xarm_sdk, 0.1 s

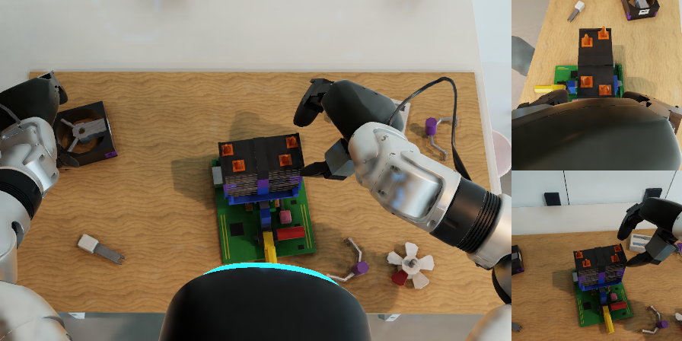R 326 -25 159, -13 65 -75, 98 20 0, 55, tips -32 50 137, -33 114 128, -56 40 57. L 370 295 56, 11 -24 -97, 93 36 2, 85, tips 12 34 132, 10 134 136, 43 42 57. Camera 0 0 859, 38 4 -92, 9 -100 -1
right.set_servo_cartesian([326.1, -24.6, 158.9, -179.8, -41.5, 101.4])
right.set_gripper_position(497)
right.move_thumb(-31.8, 49.7, 136.9)
right.move_index(-33.3, 113.6, 128.4)
right.move_middle(-56.3, 40.4, 56.9)
left.set_servo_cartesian([370.2, 295.1, 55.8, 178.9, 15.1, 110.9])
left.set_gripper_position(758)
left.move_thumb(12.4, 34.3, 132.4)
left.move_index(9.9, 133.9, 135.7)
left.move_middle(43.5, 42.1, 57.1)

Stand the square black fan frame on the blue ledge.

right.set_servo_cartesian([326.0, -24.6, 158.8, -179.8, -41.5, 101.5])
right.set_gripper_position(554)
right.move_thumb(-31.7, 50.3, 136.9)
right.move_index(-33.1, 112.8, 128.4)
right.move_middle(-56.3, 40.4, 56.8)
left.set_servo_cartesian([370.7, 295.5, 50.3, 178.7, 14.8, 110.9])
left.set_gripper_position(804)
left.move_thumb(12.4, 34.6, 132.4)
left.move_index(9.9, 133.3, 135.8)
